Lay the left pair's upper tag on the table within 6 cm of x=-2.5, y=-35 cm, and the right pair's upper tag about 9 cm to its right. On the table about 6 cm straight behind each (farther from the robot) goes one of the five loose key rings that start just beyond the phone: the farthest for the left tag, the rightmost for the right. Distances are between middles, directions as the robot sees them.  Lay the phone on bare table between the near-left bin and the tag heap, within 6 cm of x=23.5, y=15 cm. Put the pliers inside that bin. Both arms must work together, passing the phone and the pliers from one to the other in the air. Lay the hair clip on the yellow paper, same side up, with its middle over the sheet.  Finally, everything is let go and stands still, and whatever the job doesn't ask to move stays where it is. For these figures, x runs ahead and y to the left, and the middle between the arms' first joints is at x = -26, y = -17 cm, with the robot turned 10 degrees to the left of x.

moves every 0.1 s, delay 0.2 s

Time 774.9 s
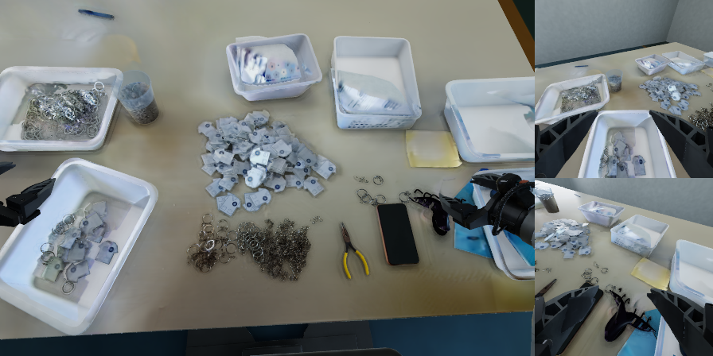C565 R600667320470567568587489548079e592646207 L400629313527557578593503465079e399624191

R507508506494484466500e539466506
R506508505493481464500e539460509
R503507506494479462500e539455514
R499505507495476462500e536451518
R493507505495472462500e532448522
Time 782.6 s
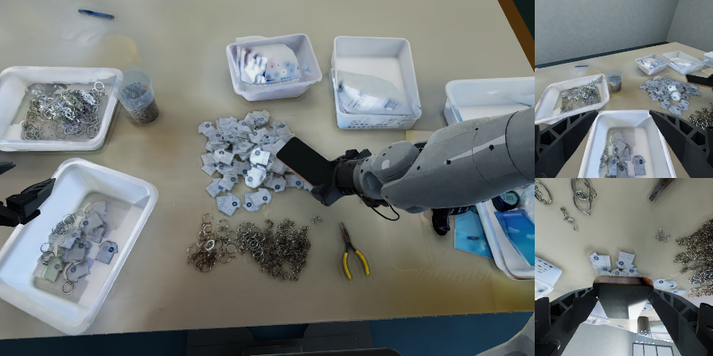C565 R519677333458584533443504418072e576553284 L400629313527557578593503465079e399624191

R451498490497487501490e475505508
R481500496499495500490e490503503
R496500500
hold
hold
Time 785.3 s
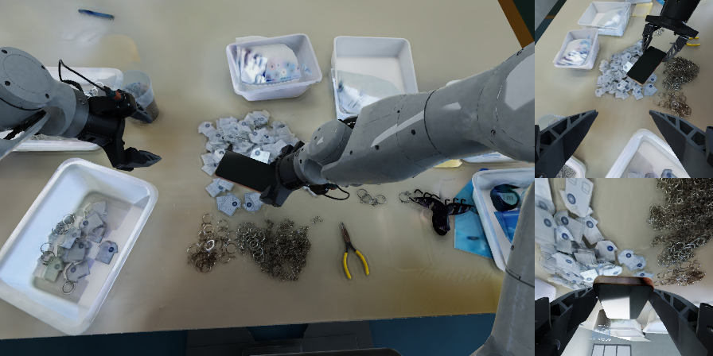C565 R498676329452585520462500408072e563554288 L446644337543587525525515404079e391569249

L530525502495516510500e542480541
L529524501496515510500e544484537
L528523500497515509500e545488533
L527521499497514508500e545491528
L524519499497513508500e544494524
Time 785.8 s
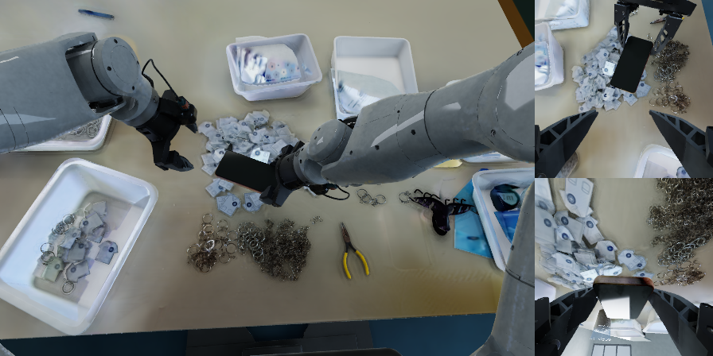C565 R498676329452585520462500408072e563554288 L463655338532595506493508401079e411558270

L523517498498512507500e542496520
L521516498499511506500e538498516
L519514498499510505500e534500513
L517512498499509504500e529501510
L513509498499507504500e523501507
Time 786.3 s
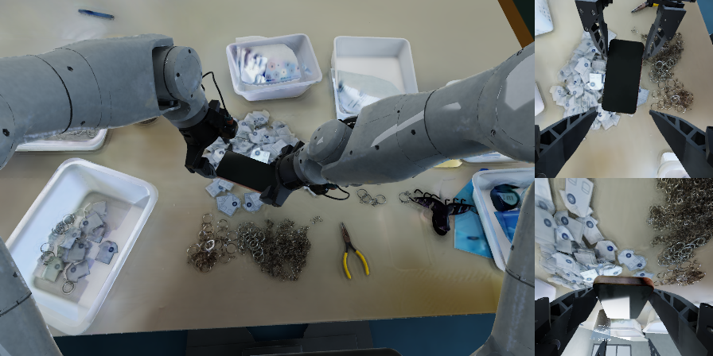C565 R498676329452585520462500408072e563554288 L475664337521598496471503404079e432555281

L509507499499504503500e517501505
L505504500e510501502
L501502500e503500501
hold
hold
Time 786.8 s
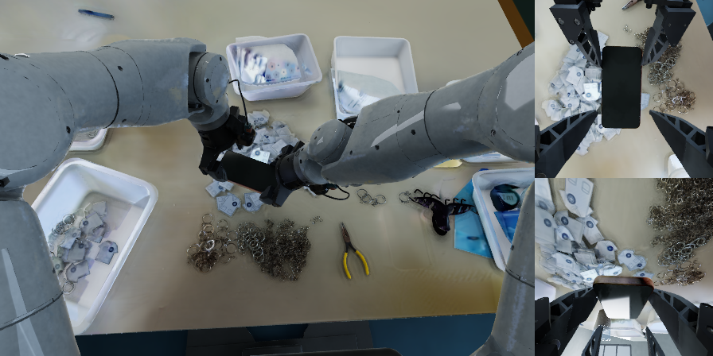C565 R498676329452585520462500408072e563554288 L481667336516598493462500407079e441556284

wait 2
L500508501500501500500e501505503
L501522503e504514508
L501527502e505517509
L500516500e502510505
L499504500
hold
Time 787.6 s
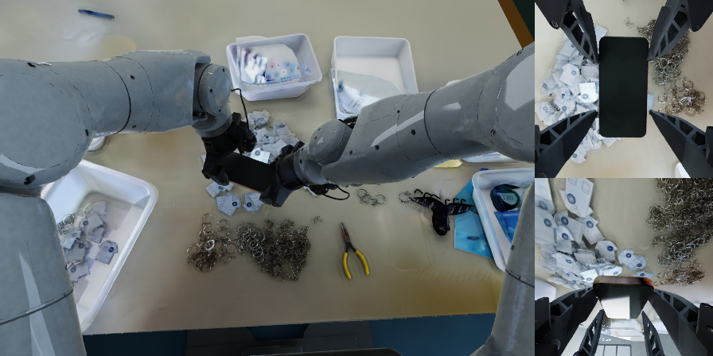C565 R498676329452585520462500408072e563554288 L481675337516598493462500408079e442560286

hold
hold
L500500501500500500478
L500500501500500500478
L500500500500501500486
L500500500500501500486
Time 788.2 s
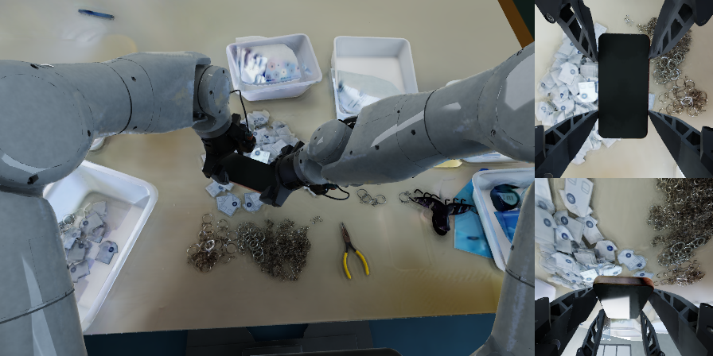C565 R497676329451585520462500408072e563554288 L481675337516598493462500408072e442561287

L500500499500500500486
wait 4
R500500500500500500514
R500500500500500500507
R500500500500500500506
hold
hold
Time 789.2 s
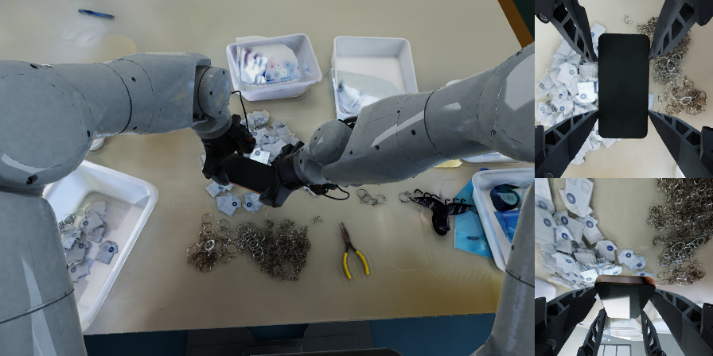C565 R497676329451585520462500408077e563554288 L481675337516598493461499408072e442561287

hold
R505492498
R510483495
R515475492
R517471490
R512481494
R505492499
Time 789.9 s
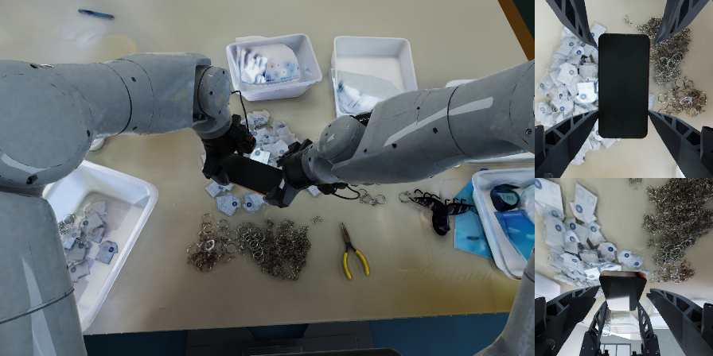C565 R502668326451585520462499408077e566549284 L481675337516598493461500408072e442561286

hold
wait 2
L500501503501497499490e498501500
L500502511502489496490e493503500
L496505519503478493490e486507500
L488508528504468492490e479511500
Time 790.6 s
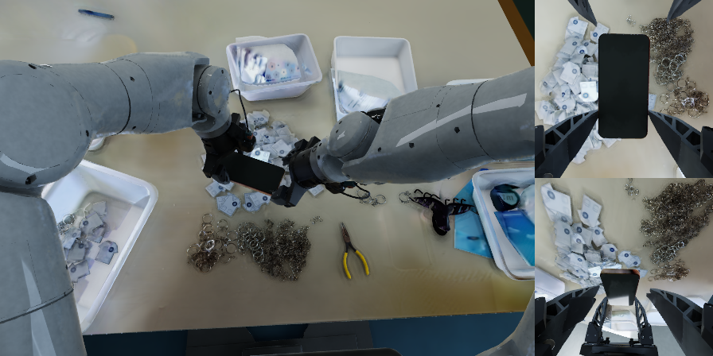C565 R504666326451585520462500408077e569546282 L481675339518598495466501406072e441561286

L474511533503461492490e475514499
L460514532502456493490e472516497
L443519526499453497490e470517495
L432524513496453499490e470518494
L430526500494457501490e472517492
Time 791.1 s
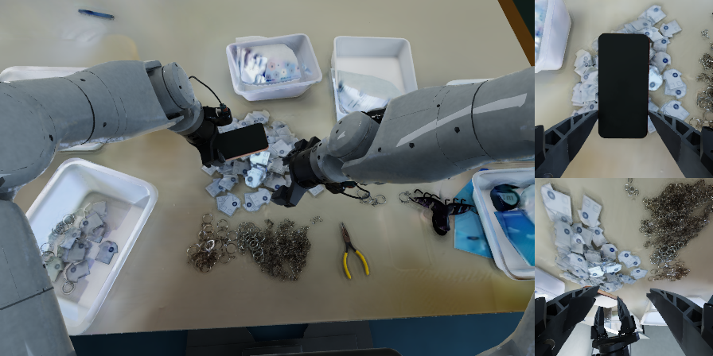C565 R504666326451585520462500408077e569546282 L468679354526595517532508406072e430567285

L433526487491462503490e475515492
L443524480490469503490e480514492
L458519480492478502490e485510494
L476511486495487501490e491506496
L491505493498495501490e496503498
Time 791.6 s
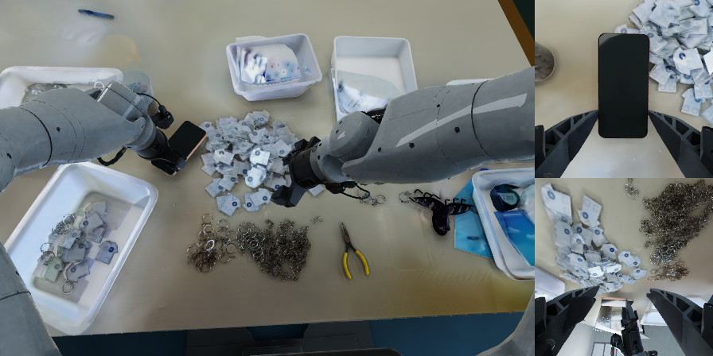C565 R504666326451585520462500408077e569546282 L434692350509598517587500450072e418574281

L499502499
L502501499
L502501498
hold
hold
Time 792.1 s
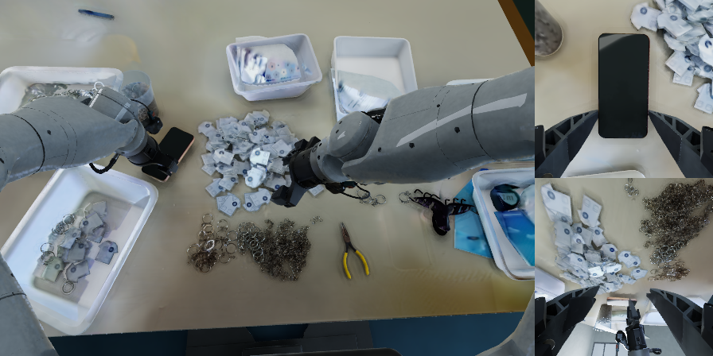C565 R504666326451585520462500408077e569546282 L432693348508598516589500454072e416575281

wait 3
L500506500
L500512500
L500512500
L500508501
L500505502
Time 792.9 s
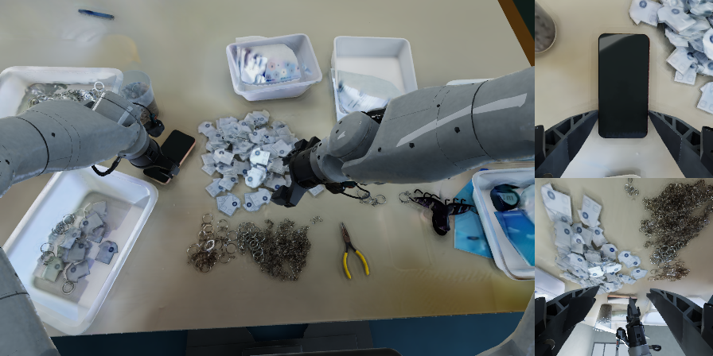C565 R504666326451585520462500408077e569546282 L432696348508599515589500454072e416577281

L500503502e507498504
Le506497503
L498499501500500500514
L497499501500500500507
L498499501500500500506
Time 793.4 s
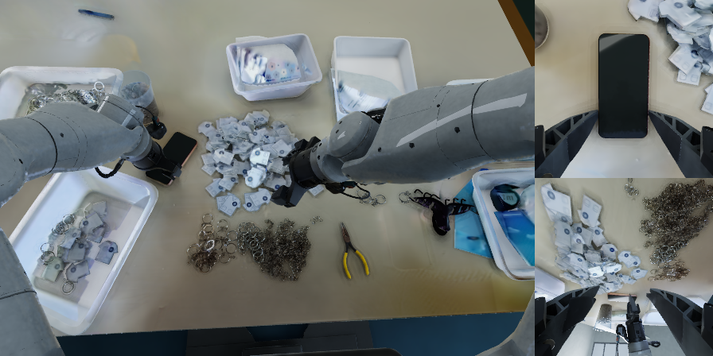C565 R504666326451585520462500408077e569546282 L433698348508599515589500454072e418577282

hold
hold
hold
L505486499
L511472498
L521462498
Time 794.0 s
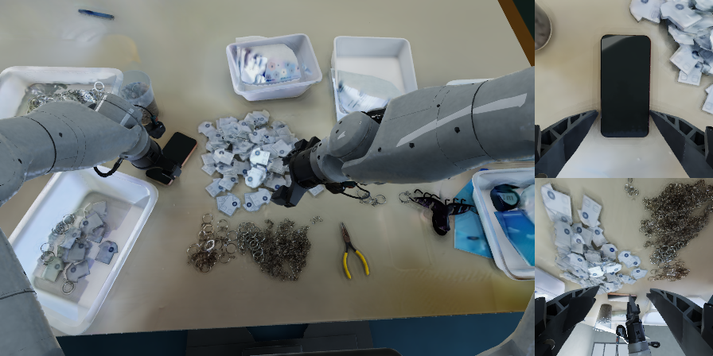C565 R504666326451585520462500408077e569546282 L432697348508599515589500454078e418576282

L529461497
L521476498501501500490
L509491499501501500490
L502500498500500500493
hold
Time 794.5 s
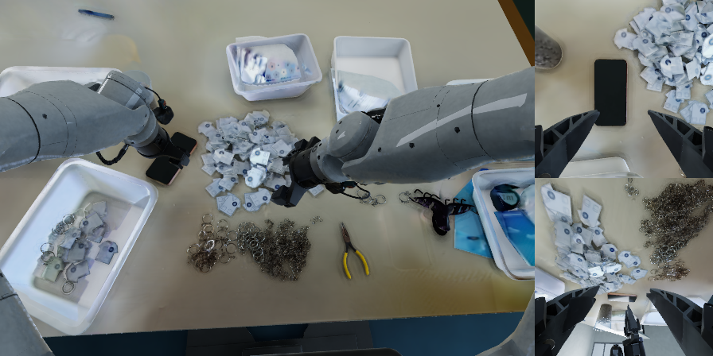C565 R504666326451585520462500408077e569546282 L441682347508598516589500454072e418567279

hold
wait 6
R501501500499501501500e502501500
R506501499497505502500e507502499
R513502498493510504500e515503498
R519503495489515507500e522505496
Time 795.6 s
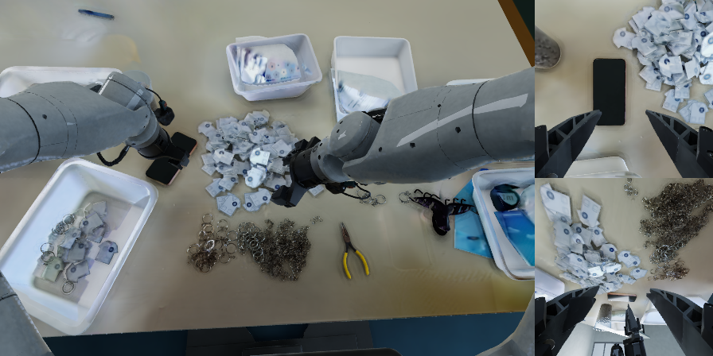C565 R504665326451585520460499408077e570546281 L441682347508598516589500454068e418566279

R524504493487520510500e529508494
R527504490484523513500e535510492
R528504487481527516500e540514488
R528504487479531519500e544517485
R526503485477533522500e546521481
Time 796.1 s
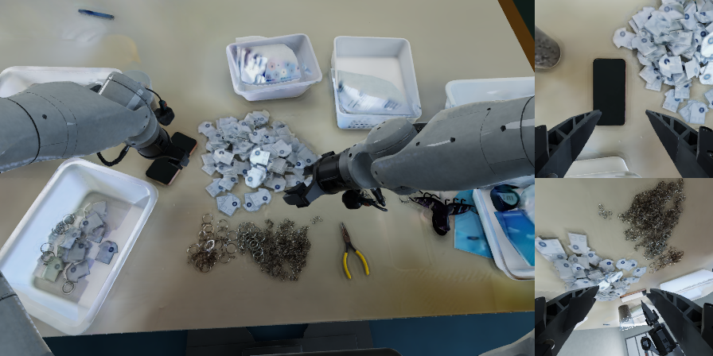C565 R516666323441579519433467433077e585551277 L441682347508598516589500454068e418566279

R525503485477535524500e547524476
R524502486476537526500e546528471
R523501487476539529500e544531467
R524501489476540531500e542534463
R525504490476541532500e538537459
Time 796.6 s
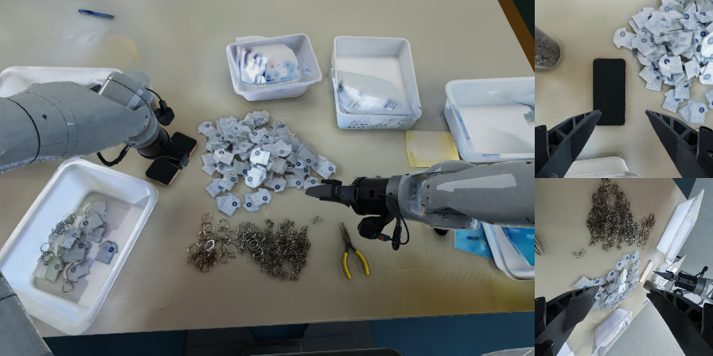C565 R527666317427561531435424495077e605561267 L441682347508598516589500454068e418566279

R526507490477542532500e532539456
R527510488477542532500e527541454
R528515485477542532500e521541452
R527518483478541531500e515541452
R524523479478540529500e509540452
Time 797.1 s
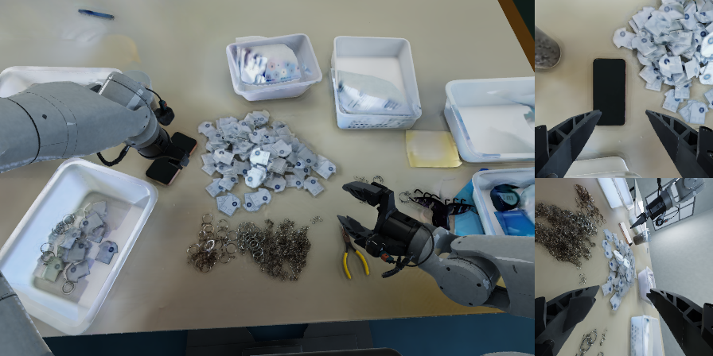C565 R540669313435540565506418556077e622579246 L441682347508598516589500454068e418566279

R519526475479538527500e503538453
R511524474481534526500e498536458
R508527468480531523500e495531460
R504528466481528521500e492528463
R498524468483524519500e491525468
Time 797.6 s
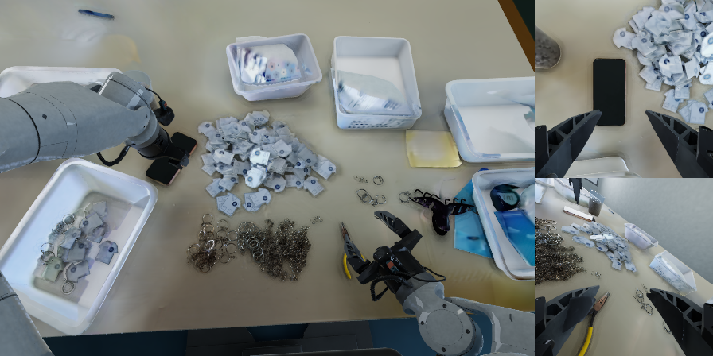C565 R551681302467544583577461551077e625598224 L441682347508598516589500454068e418566279

R495521471485520516500e490521473
R493516476488516512500e491517479
R493512481491512509500e493512485
R495506489495506506500e496507491
R498502496498502502500e498502496
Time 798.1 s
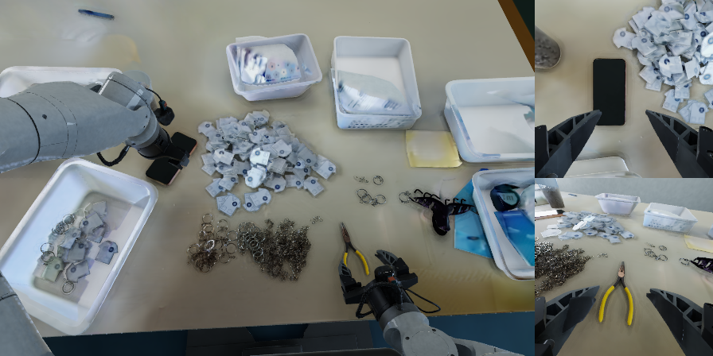C565 R550692288483560578597496524077e621609210 L441682347508598516589500454068e418566279

hold
hold
hold
hold
R500506500e498504497
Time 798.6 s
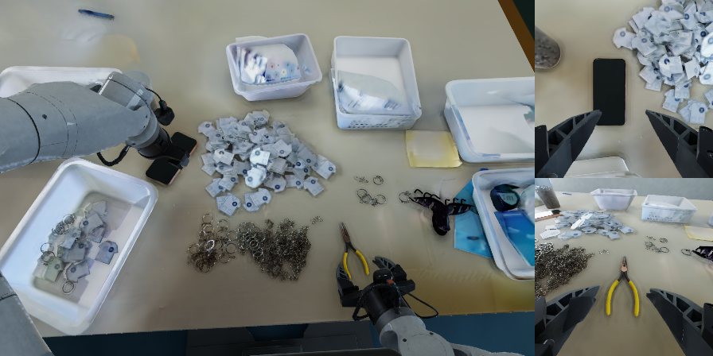C565 R550693286484562577598500520077e620611208 L441682347508598516589500454068e418566279

R500517500e493513492
R500520500e492515491
R501512500e495508495
R500503500
hold
hold
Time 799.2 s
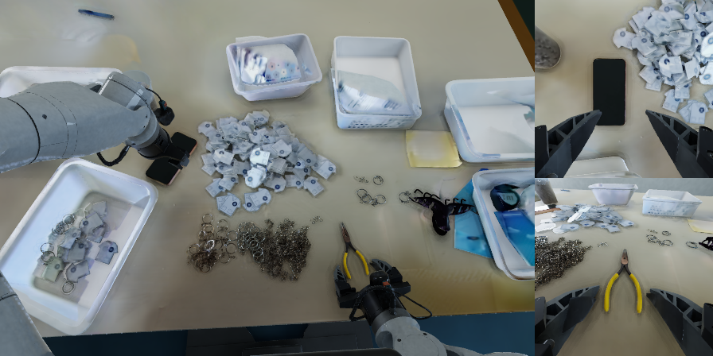C565 R549698286484562577598500520077e618614206 L441682347508598516589500454068e418566279

hold
R500500500500500500462
R500500500500500500462
R500500500500500500475
R500500500500500500490
R500500500500500500490
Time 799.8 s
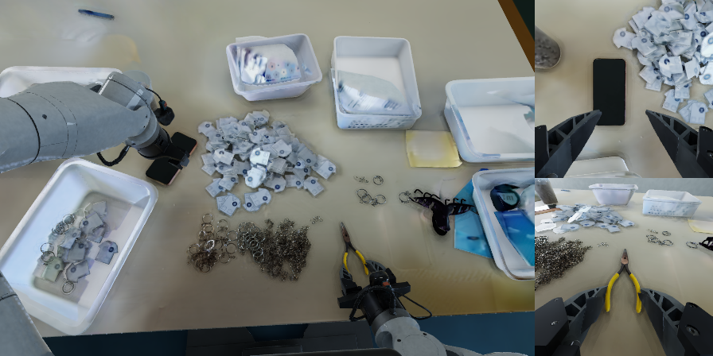C565 R549698286484562577598500520051e619613206 L441682347508598516589500454068e418566279

R500500500500500500490
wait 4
R501487505
R502474509
R503464520
R503464525
R501476519
R500490507
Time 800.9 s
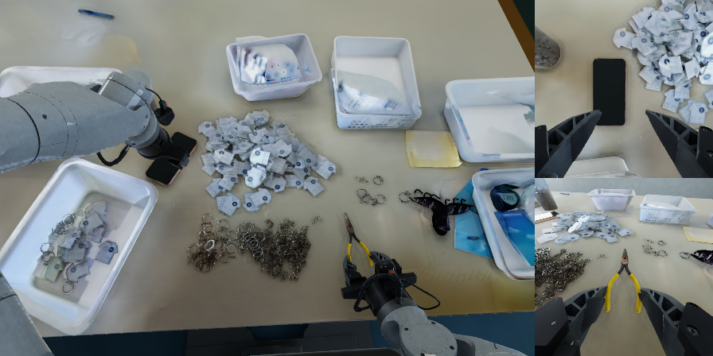C565 R550689291485563576598500519051e621609211 L441682347508598516589500454068e418566279

hold
hold
hold
hold
hold
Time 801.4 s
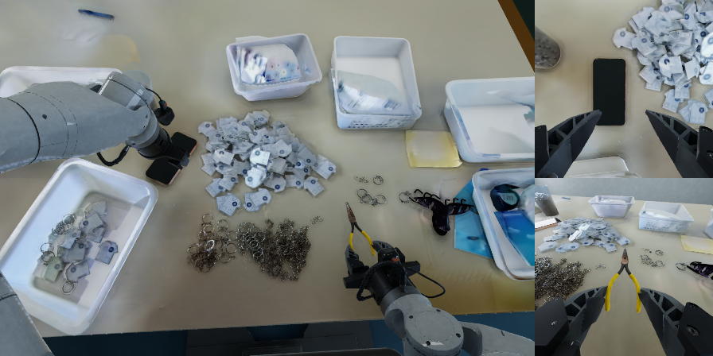C565 R551685294484562577598500520051e623606214 L441682347508598516589500454068e418566279

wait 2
R499500501e500501500
R498501504501499501490e499503499
R496503509502497502490e498506499
R495504514503497502490e497509499
R493504519505496503490e496513499
R489504521505494504490e495516500
R488505524505493504490e494518501
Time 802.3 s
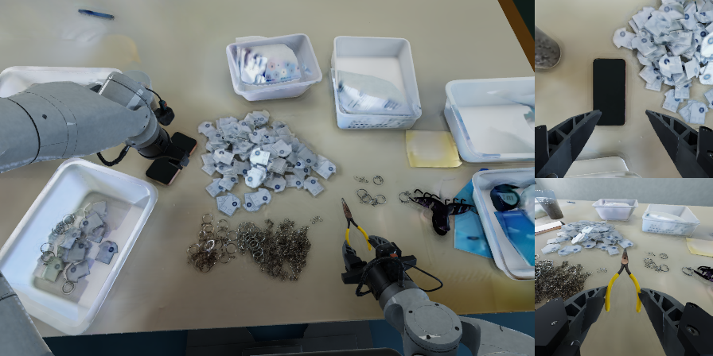C565 R548686297479559578597502524051e622609214 L441682347508598516589500454068e418566279

R485505527506491504490e493521503
R482505529506490504490e491523506
R478504531506488505490e490525510
R474502532507487505490e489527513
R471501532507486505490e487527517
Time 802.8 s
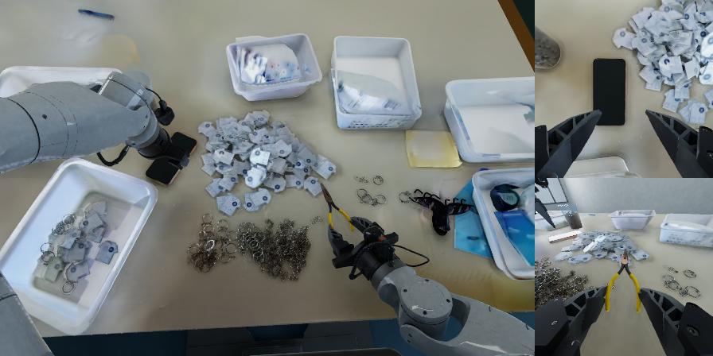C565 R540689309461550578591507541051e619618216 L441682347508598516589500454068e418566279

R466499531507483505490e486527522
R464497530507482505490e485526527
R462495529506481504490e483524531
R460493526506479503490e482522536
R459490524506478502490e481518540
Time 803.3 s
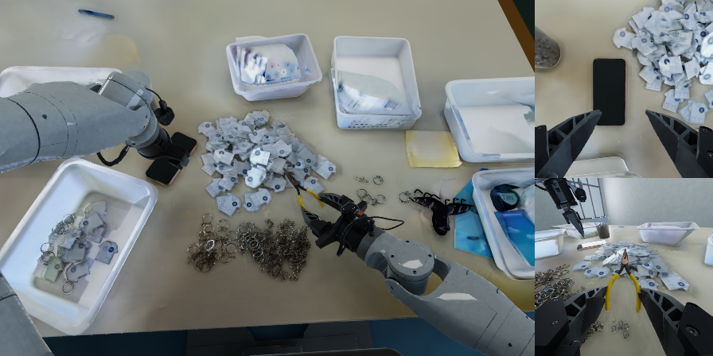C565 R523689322435538566574509567051e612630226 L441682347508598516589500454068e418566279

R460489521506477501490e480514543
R461487519505476500490e478509546
R464486516505476498490e478504547
R468485514505477497490e478499548
R473485511504477495490e478493548
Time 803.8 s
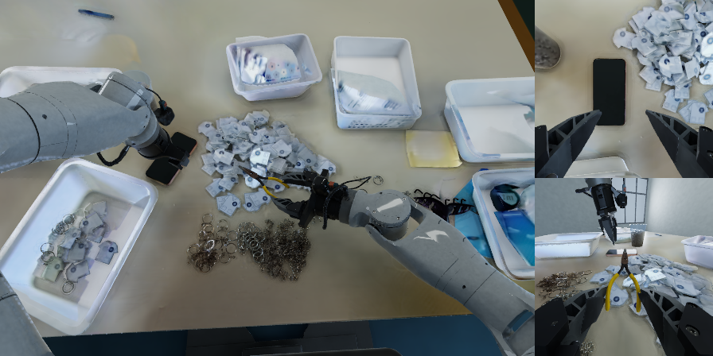C565 R501685329411532532535503594051e601637247 L441682347508598516589500454068e418566279

R479484510504477494490e478489547
R484482510504478493490e478485545
R490482509503479491490e478481542
R494482508503481490490e479479538
R499482509503483490490e481477534
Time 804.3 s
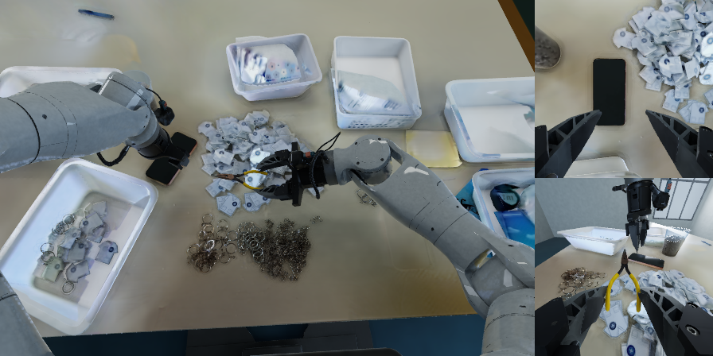C565 R492680331408540500499498600051e592633266 L441682347508598516589500454068e418566279

R502482508502485491490e482476530
R505482509502487491490e483476526
R506483508502489491490e485478522
R506484507501491492490e487480518
R506487506501493493490e490483514
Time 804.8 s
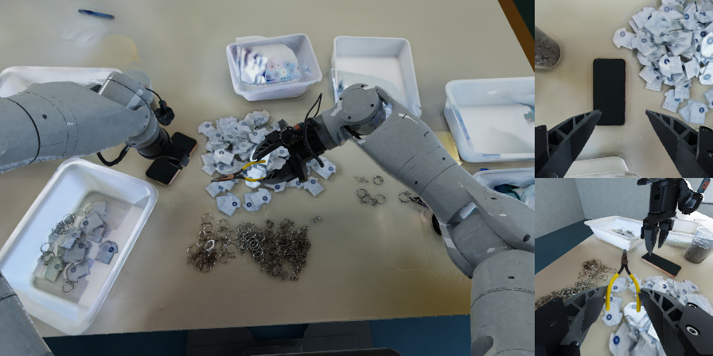C565 R494672334420555476471498596051e583623281 L441682347508598516589500454068e418566279

R504490505501495495490e493488510
R502494503501497497490e495493506
R500497501e498497503
hold
hold
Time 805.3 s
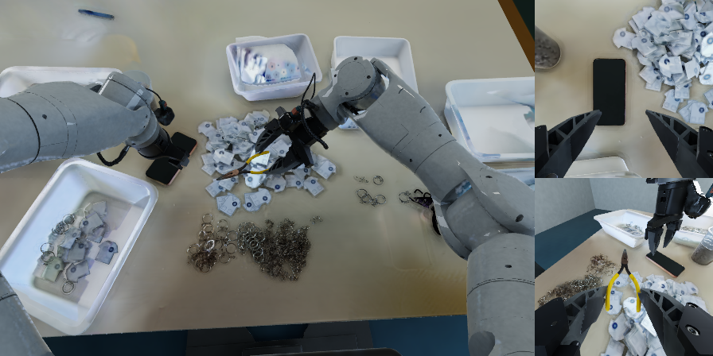C565 R496667336427561470462500592051e579617286 L441682347508598516589500454068e418566279

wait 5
L511492502501504498500e502494499
L540473502506515495500e508479496
L572450495510528492500e516460490
L588437477510538491500e521448482
L579440458508540493500e522447476
L558454449505535496500e520454475
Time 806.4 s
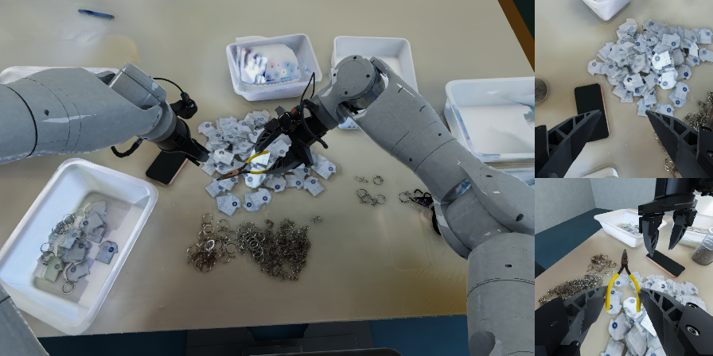C565 R496667335427562470461500592051e579617286 L461669346522595521573498431068e422557277

L532473460502522499500e513471481
L510489482500509500500e506488491
L501498495
hold
hold
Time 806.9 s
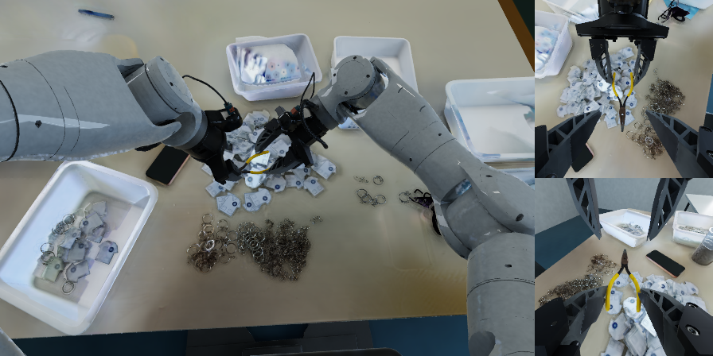C565 R496667335427562470461500592051e579617286 L482653330535593514539500408068e429541269

hold
L500506501500500501483
L500511501500500501483
L500512500500500500490
L500511501
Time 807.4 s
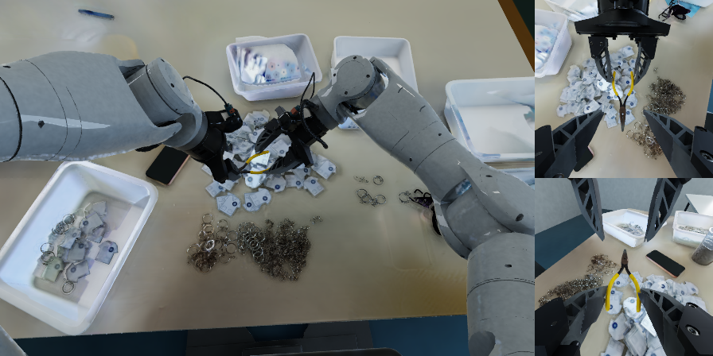C565 R496667335427562470461500592051e579617286 L482654330535593514538500408057e429541269

L500510501
L500509501500500500482
L500508500500500500482
L500508500500500500490
L500507501
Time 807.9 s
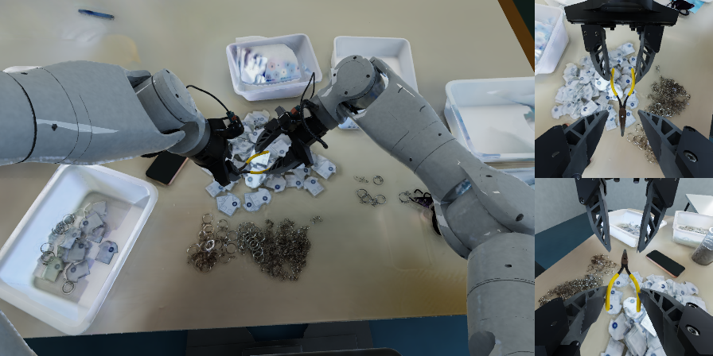C565 R496667335427562470461500592051e579617286 L483659330535593514538500408035e430544272

L499507501
L499506501
L499506501
L500505501
L500505501
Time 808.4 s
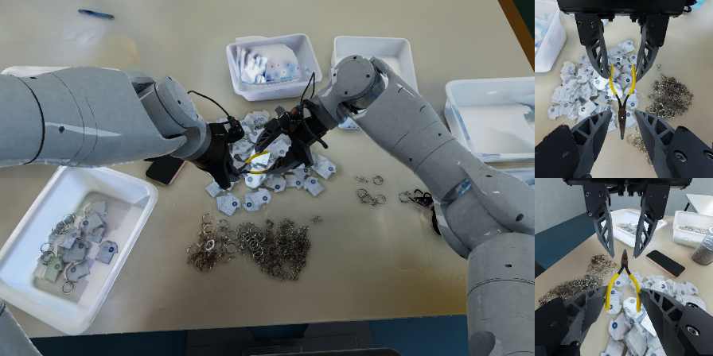C565 R496667335427562470461500592051e579617286 L483662330535593514538500408034e430545273

L500505501
L500505501
L500506501
L499506501
L499505500
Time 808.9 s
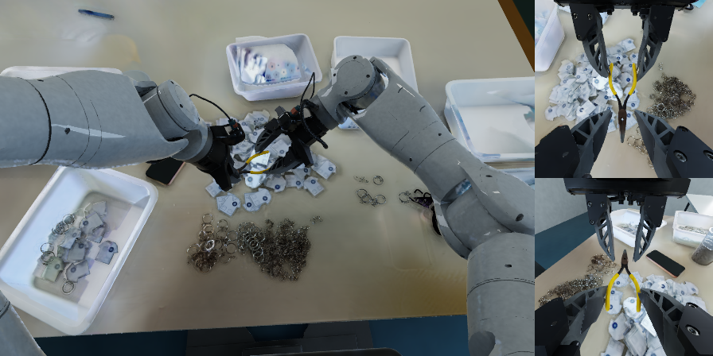C565 R496667335427562470461500592051e579617286 L483664330535593514538500408034e430546274

L500505501
L500504501
L500502500
hold
hold
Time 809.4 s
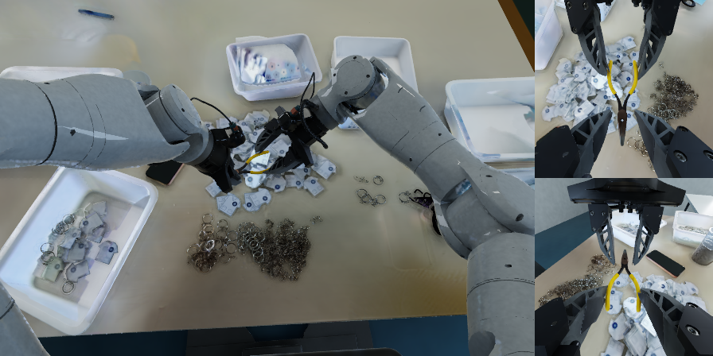C565 R496667335427562470461500592051e579617286 L483667330535593514538500408034e430548275

hold
L500500500500500500472
L500500500500500500472
L500500500500500500484
L500500500500500500494
L500500500500500500494
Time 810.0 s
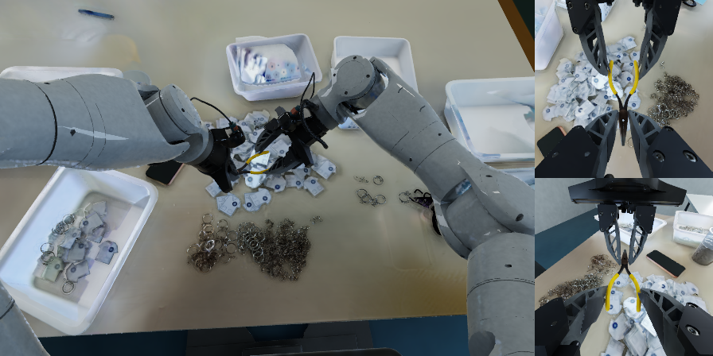C565 R496667335427562470461500592051e579617286 L483667330535593515538500408013e430548275

L500500500500500500494
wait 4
R500500500500500500518
R500500500500500500518
R500500500500500500513
hold
hold
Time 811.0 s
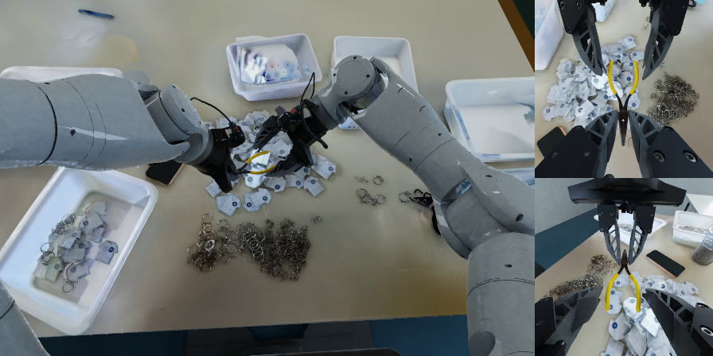C565 R496667335427562470461500592066e579617286 L483667330535593515538500408013e430548275

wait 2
R507493503
R514486506
R508476504
R497469500
R494479498e506486503
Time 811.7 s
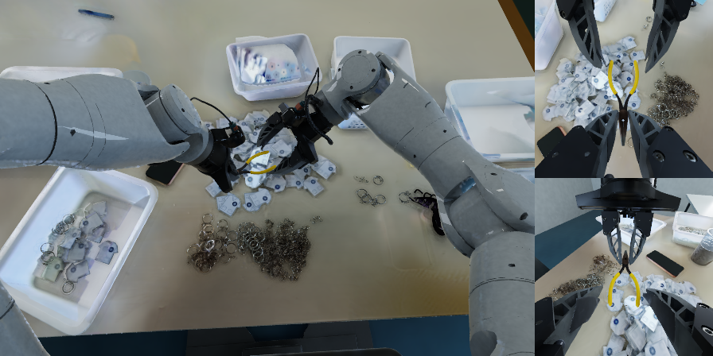C565 R498664336428562469461500592067e580615287 L483667330535593515538500408013e430548275

R499492500e504489503
R504502501
hold
hold
hold
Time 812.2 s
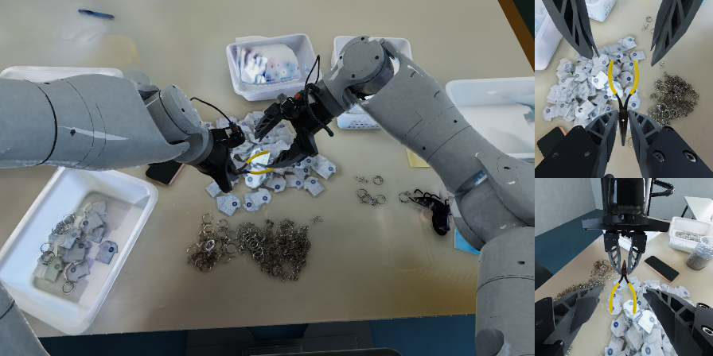C565 R497657336427562470461500592067e582611287 L483667330535593515538500408013e430548275

hold
L495501501500499501490e499499499
L483501502500497501490e497498497
L465502503501493502490e492495492
L448502503501490503490e488492488
L434503501501487503490e485491485
L424502497501484503490e482491481
